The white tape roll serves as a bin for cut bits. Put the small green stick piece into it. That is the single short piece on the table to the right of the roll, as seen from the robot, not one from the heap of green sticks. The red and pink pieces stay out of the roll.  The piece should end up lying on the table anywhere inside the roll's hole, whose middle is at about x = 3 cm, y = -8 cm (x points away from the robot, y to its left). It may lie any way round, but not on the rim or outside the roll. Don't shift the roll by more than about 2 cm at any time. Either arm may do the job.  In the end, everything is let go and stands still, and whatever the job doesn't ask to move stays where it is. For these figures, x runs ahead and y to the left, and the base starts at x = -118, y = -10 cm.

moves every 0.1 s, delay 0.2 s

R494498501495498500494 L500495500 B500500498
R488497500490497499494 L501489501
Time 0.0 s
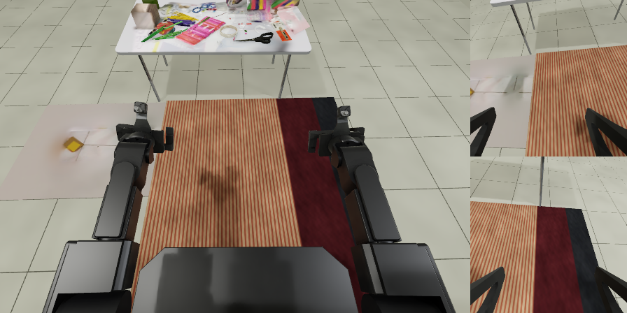C560 R570631349507554584599487500099e578606232 L434628349487553584599516504099e431606231

R480485505488494498486 L501480502
R472478508486492498490 L501475502
R472476510486492498485 L501473503
R472479508485492499490 L499472503
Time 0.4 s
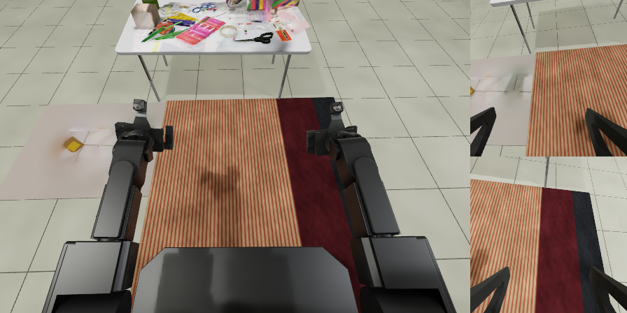C560 R564631348504572569599486509083e577605238 L435624348488555583599516504099e431606232

R471482507485492499484 L498470504
R469483506485492499490 L496468505
R467485506484492500485 L496467506503499500500
R469489506482492499490 L496469505
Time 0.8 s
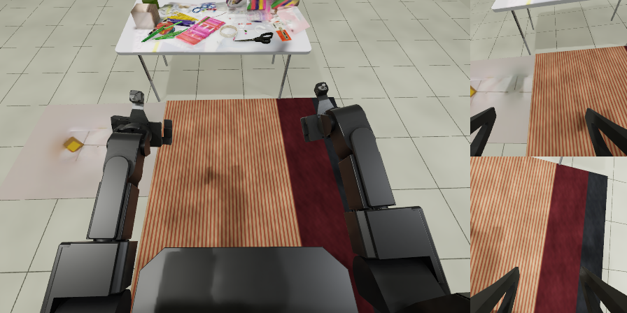C560 R555623349501587550597487521061e577602252 L436617348488555582599516504099e431605232

R470491505482493499484 L496469505
R472492504483493499490 L496470504
R500498503490492490500e562440553 L496477504
R512500504491495489490e538445543 L497480504
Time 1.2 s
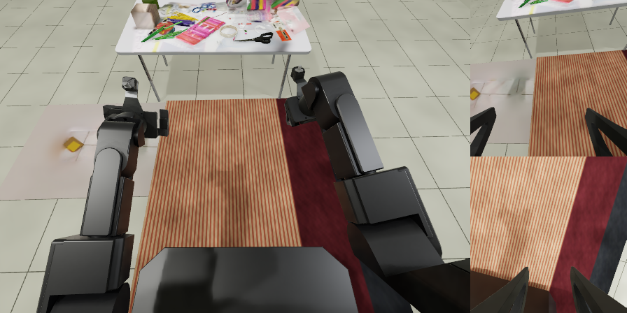C560 R537617349490596526594501533040e580592269 L435608348488555582599516504099e430605235

R493503498488496496490 L496483502
R491500501491495494495 L496481503
R494496502492498498500e502468526 L496482504
R501499503496498496500e503475518 L496486504
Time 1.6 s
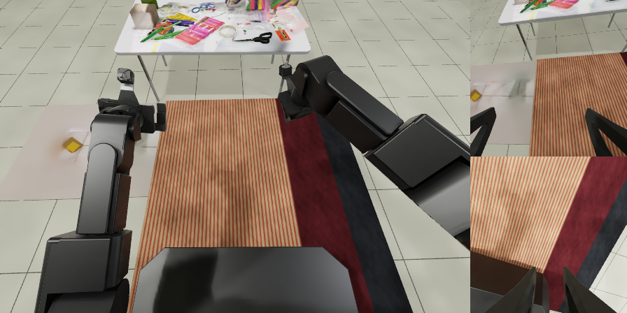C560 R537616350496599514592498539030e593574285 L436604348488555583599516504099e429605236

R506501503496499495494 L497487503
R503503500494499497494 L496488502
R499500501495499498500 L496486503
R497498502495498498500 L496486503
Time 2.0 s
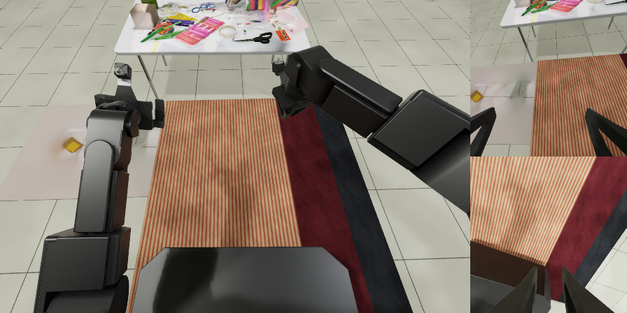C560 R535615350498600507591499541026e592565292 L435602348488555583599516504099e429604237

R497498502496498498500 L497487503
R500500503 L497490503
R499503500e499493505 L496492503
R499503499e499495503 L496493502
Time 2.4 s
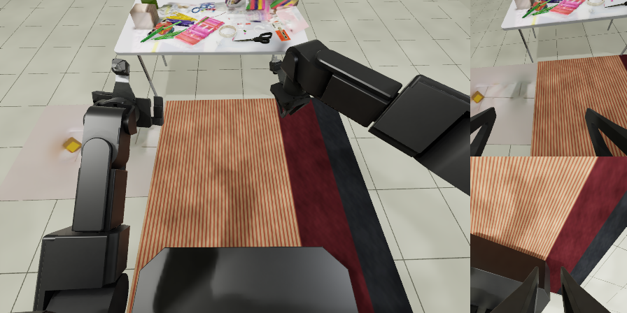C560 R534614351500600502590500543024e592559296 L435599349488555583599516504099e429604237

R502501501 L496493502
R502500502 L496493502
R502501502 L498495502
L499497501
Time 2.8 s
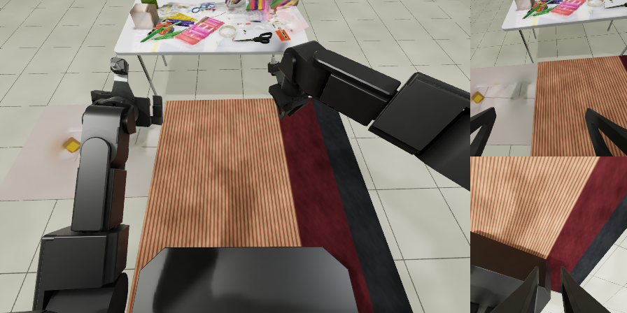C560 R533614350500600500590500543024e591558297 L435598349487554583599516504099e429604238

hold
hold
hold
hold
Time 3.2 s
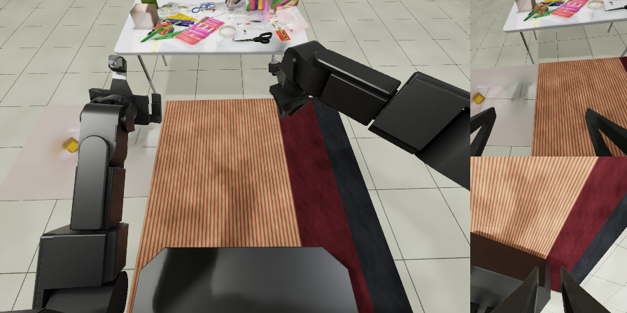C560 R534614350500600500590500543024e591558298 L435598349487554583599516505099e429604238

hold
B505501500
B510502500
B515502500
B518503500
B520504500
B520504500
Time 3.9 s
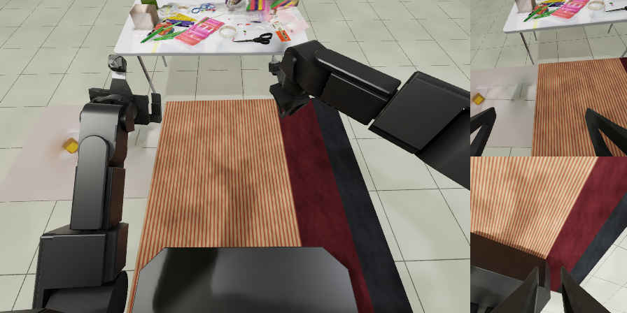C560 R534614350500600500590500543024e591558297 L435598349487554583599516505099e429604238

B520504500
B520504500
B520504500
B520504500
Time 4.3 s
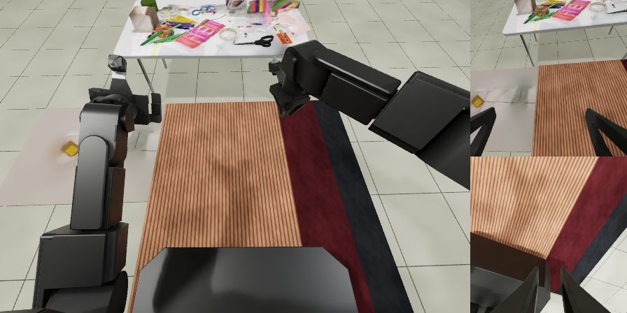C560 R534614350500600500590500543024e591558297 L435598349487554584599516505099e429604238

B520504500
B520504500
B520504500
B520504500
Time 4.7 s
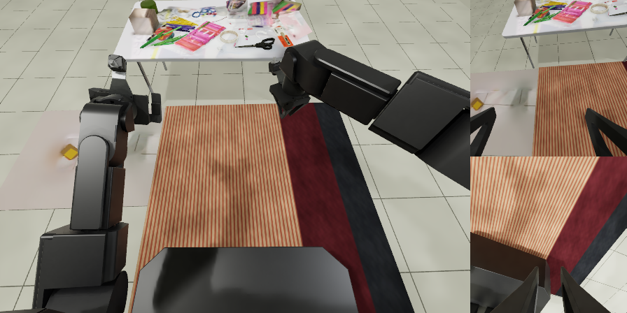C560 R534614350500600500590500543024e591558297 L435598349487554584599516505099e429604238

B520504500
B520504500
B520504500
B520504500
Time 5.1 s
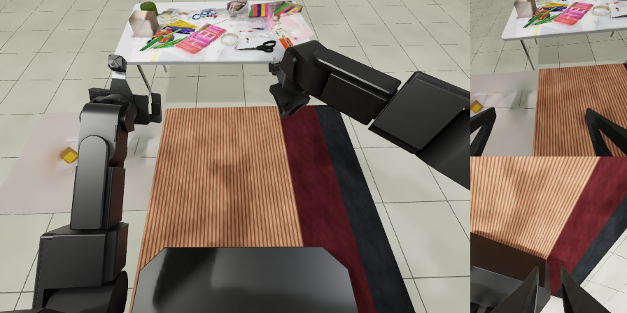C560 R534614350500600500590500543024e591558297 L435598349487554584599516505099e429604238

B519504500
B519504500
B519505500
B520505500
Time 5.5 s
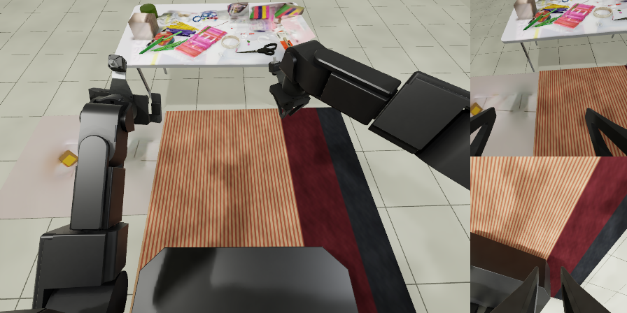C560 R534614350500600500590500543024e591558297 L435598349487554584599516505099e429604238

B520504500
B520504500
B520504500
B520504500
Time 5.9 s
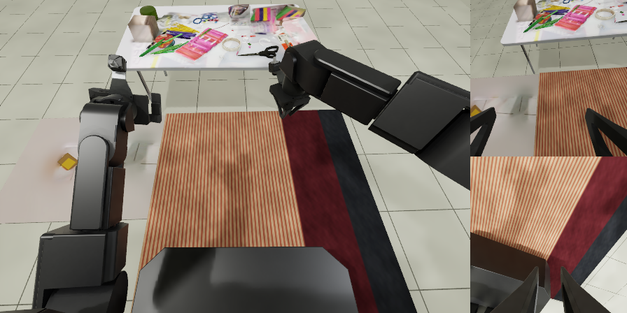C560 R534614350500600500590500543024e591558297 L435598349487554584599516505099e429604238

B520504500
B520504500
B520504500
B520504500
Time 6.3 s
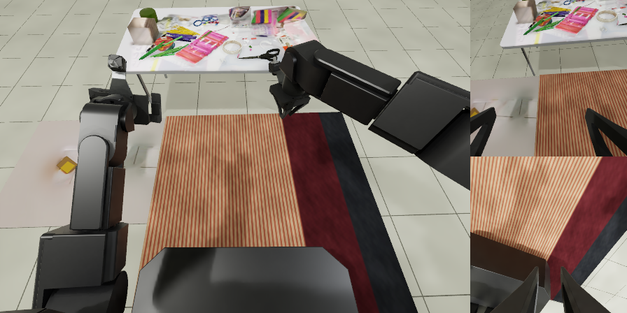C560 R534614350500600500590500543024e591558297 L435598349487554584599516505099e429604238

B520504500
B520504500
B520504500
B520504500
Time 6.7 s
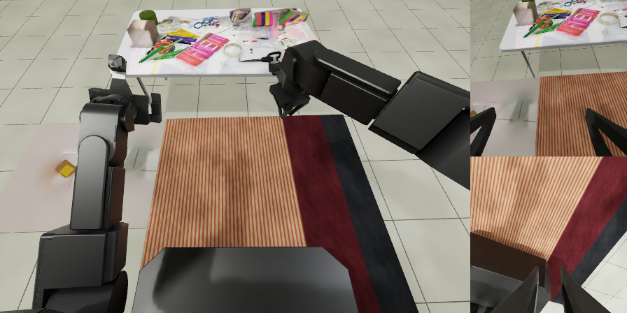C560 R534614350500600500590500543024e591558297 L435598349487554584599516505099e429604238

B520504500
B520505500
B520505500
B520505500
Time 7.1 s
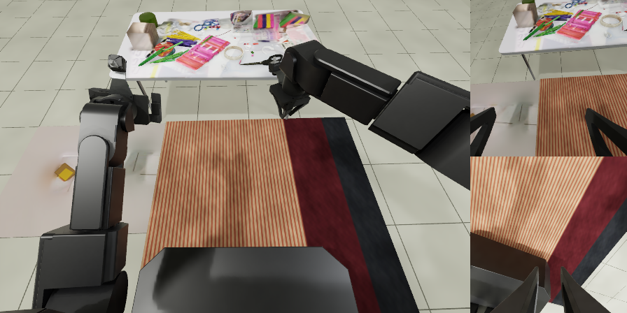C560 R534614350500600500590500543024e591558297 L435598349487554584599516505099e429604238

B520504500
B520504500
B520504500
B520504500
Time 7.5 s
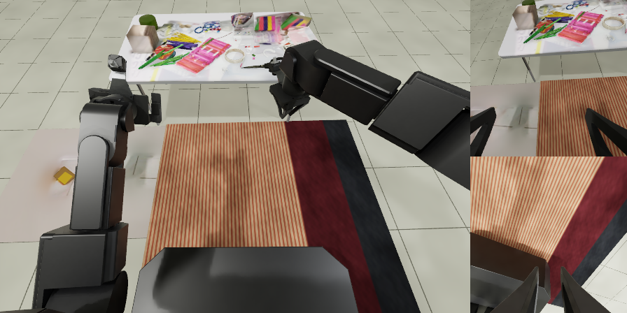C560 R534614350500600500590500543024e591558297 L435598349487554584599516505099e429604238

B520504500
B520504500
B520504500
B520504500
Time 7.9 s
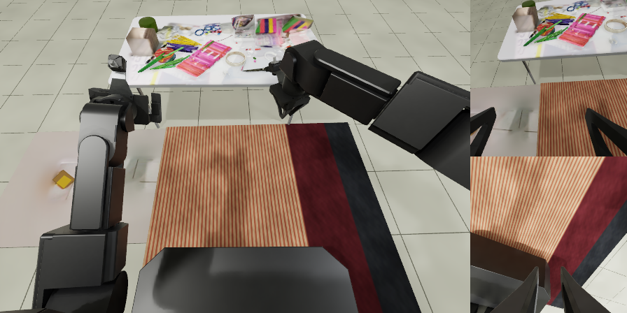C560 R534614350500600500590500543024e591558297 L435598349487554584599516505099e429604238

B520504500
B520504500
B520504500
B520504500
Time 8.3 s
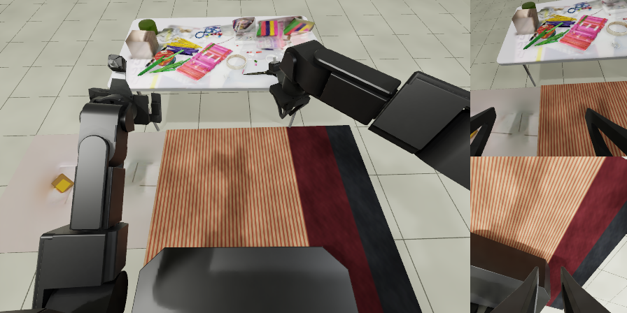C560 R534614350500600500590500543024e591558297 L435598349487554584599516505099e429604238

B519504500
B519504500
B519504500
B520504500
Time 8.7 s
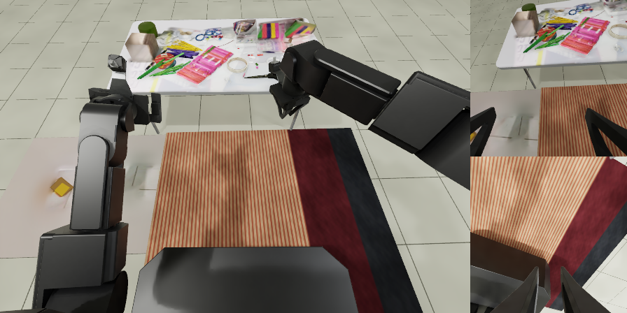C560 R534614350500600500590500543024e591558297 L435598349487554584599516505099e429604238

B520504500
B520504500
B520505500
B520505500
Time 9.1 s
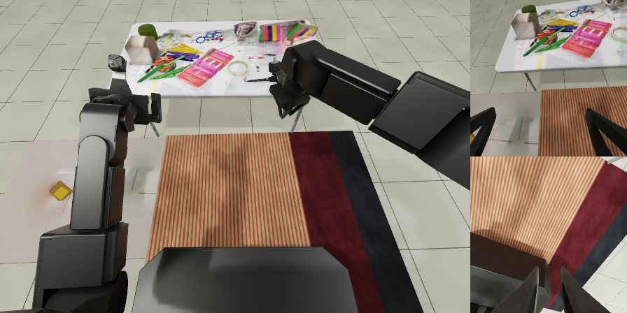C560 R534614350500600500590500543024e591558297 L435598349487554584599516505099e429604238

B520505500
B520504500
B520504500
B520504500
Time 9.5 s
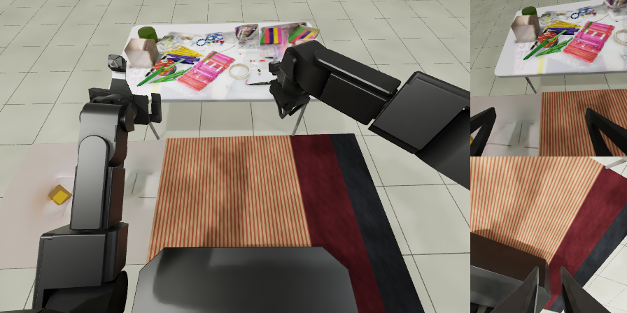C560 R534614350500600500590500543024e591558297 L435598349487554584599516505099e429604238

B520504500
B520504500
B520504500
B520504500
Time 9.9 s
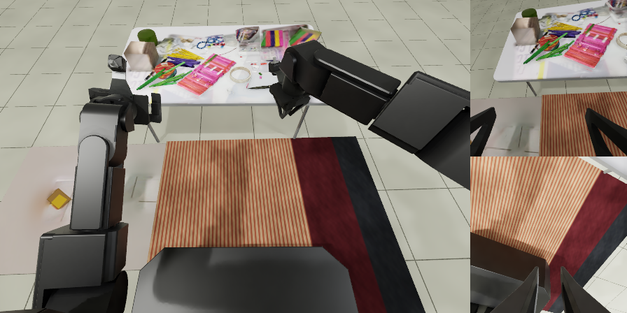C560 R534614350500600500590500543024e591558297 L435598349487554584599516505099e429604238

B520504500
B520504500
B520504500
B520504500
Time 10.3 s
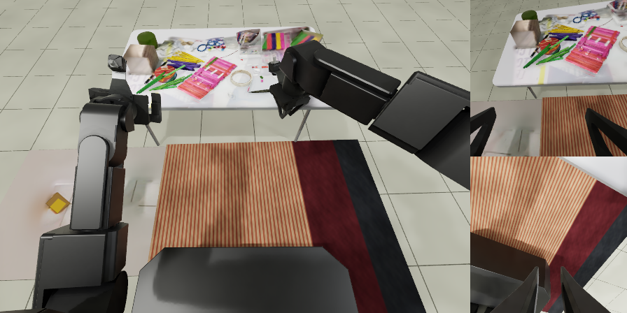C560 R534614350500600500590500543024e591558297 L435598349487554584599516505099e429604238

B520504500
B520504500
B520504500
B520504500
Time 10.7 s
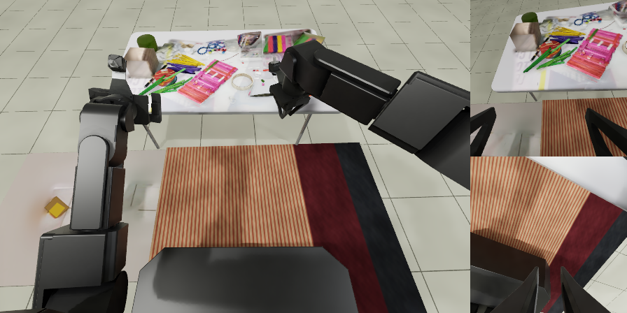C560 R534614350500600500590500543024e591558297 L435598349487554584599516505099e429604238

B520504500
B520504500
B520504500
B520505500
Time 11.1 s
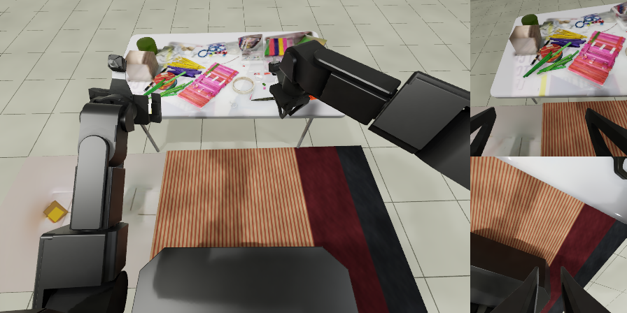C560 R534614350500600500590500543024e591558297 L435598349487554584599516505099e429604238

B520505500
B520505500
B520504500
B520504500
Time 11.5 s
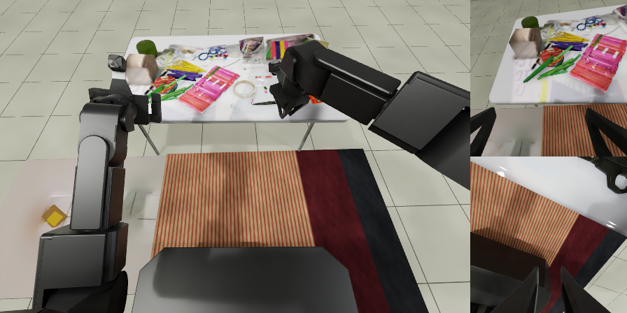C560 R534614350500600500590500543024e591558297 L435598349487554584599516505099e429604238

B519504500
B519504500
B519504500
B520504500
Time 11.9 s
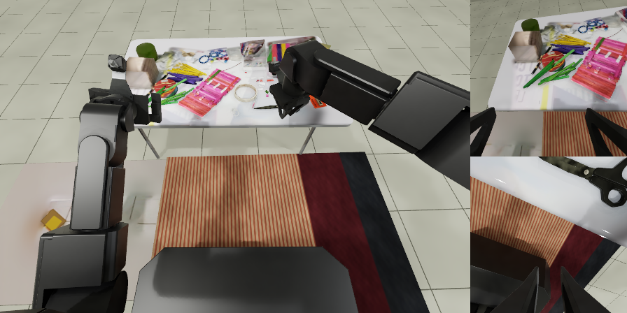C560 R534614350500600500590500543024e591558297 L435598349487554584599516505099e429604238

B520504500
B520504500
B520504500
B520504500
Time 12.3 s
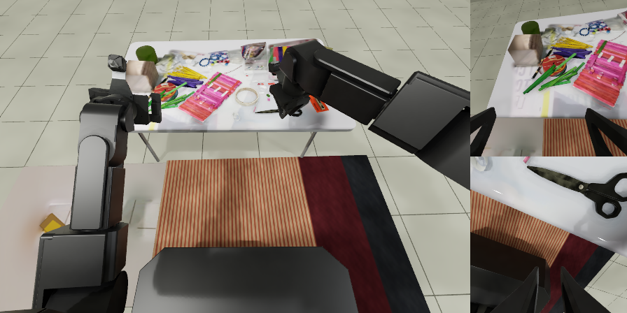C560 R534614350500600500590500543024e591558297 L435598349487554584599516505099e429604238

B520504500
B520504500
B520504500
B520504500
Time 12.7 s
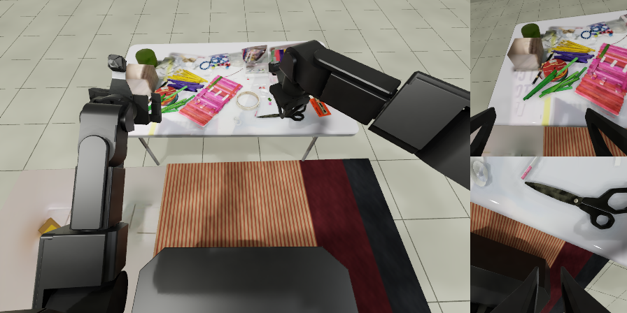C560 R534614350500600500590500543024e591558297 L435598349487554584599516505099e429604238

B520504500
B520504500
B520504500
B520504500
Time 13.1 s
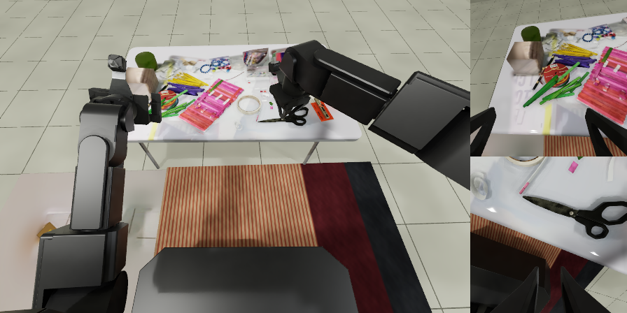C560 R534614350500600500590500543024e591558297 L435598349487554584599516505099e429604238

B520505500
B520505500
B520505500
B520504500
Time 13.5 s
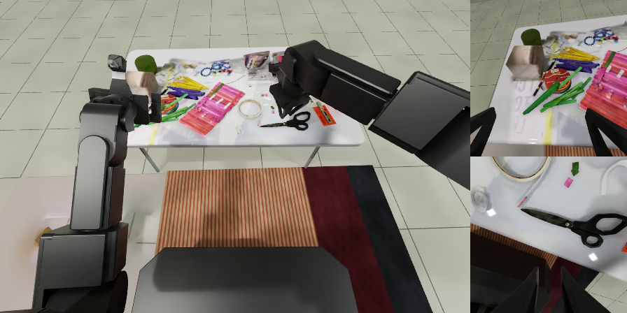C560 R534614350500600500590500543024e591558297 L435598349487554584599516505099e429604238

B520504500
B520504500
B520504500
B520504500
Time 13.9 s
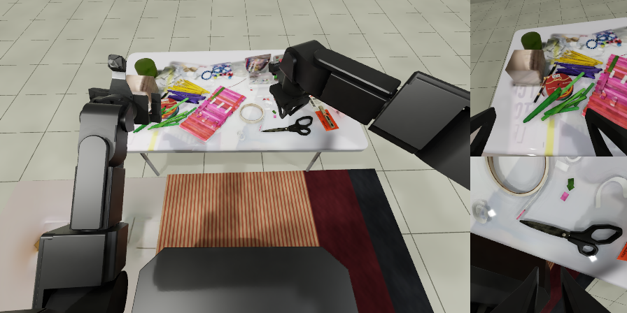C560 R534614350500600500590500543024e591558297 L435598349487554584599516505099e429604238

B520504500
B520504500
B520504500
B520504500
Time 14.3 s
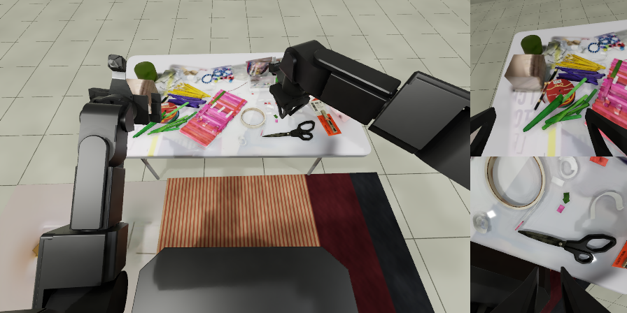C560 R534614350500600500590500543024e591558297 L435598349487554583599516505099e429604238

B519504500
B519504500
B519504500
B520504500
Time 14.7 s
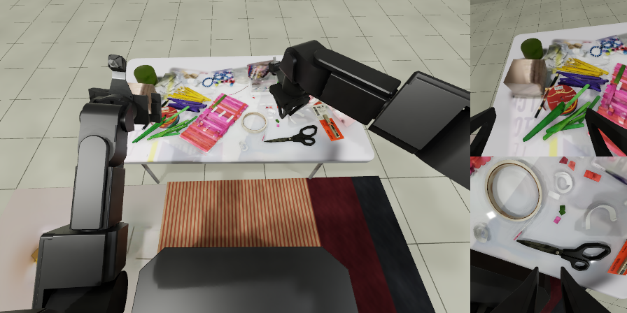C560 R534614350500600500590500543024e591558297 L435598349487554583599516505099e429604238

B520504500
B520504500
B520504500
B520504500
